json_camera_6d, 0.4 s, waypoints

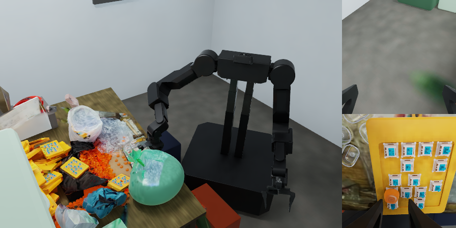R -90 227 1757, 2 80 59, -54 -49 68, 30. L 493 433 1393, -18 91 -37, -94 -5 34, 99. Base. Camera 1222, 0 -83 -56
{"right": {"position": [-0.090, 0.227, 1.757], "rotation": [-0.843, 0.331, -0.424, -0.538, -0.493, 0.684], "gripper": 0.030}, "left": {"position": [0.493, 0.433, 1.393], "rotation": [-0.293, -0.405, -0.866, -0.939, -0.048, 0.340], "gripper": 0.099}, "base": [0.000, 0.000, 0.000]}

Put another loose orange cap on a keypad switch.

{"right": {"position": [-0.133, 0.226, 1.732], "rotation": [-0.823, 0.332, -0.462, -0.568, -0.470, 0.675], "gripper": 0.030}, "left": {"position": [0.493, 0.434, 1.393], "rotation": [-0.293, -0.403, -0.867, -0.940, -0.048, 0.339], "gripper": 0.099}, "base": [0.000, 0.000, 0.000]}
